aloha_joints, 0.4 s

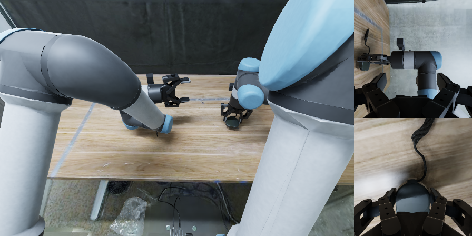R joints -192 -65 109 -135 -91 0, 576 -238 32, 0 -1 -100, -21 -98 1, 55. L joints -197 -43 103 -241 -153 -90, 564 -16 219, 17 -99 1, 0 1 100, 85. Camera 29 22 621, 69 1 -72, 1 -100 -1
[-3.446, -0.745, 1.802, -4.205, -2.663, -1.576, 1.00, -3.345, -1.130, 1.905, -2.348, -1.581, 0.003, 0.64]

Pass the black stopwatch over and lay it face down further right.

[-3.446, -0.745, 1.802, -4.205, -2.663, -1.576, 1.00, -3.346, -1.108, 1.919, -2.377, -1.580, 0.003, 0.17]
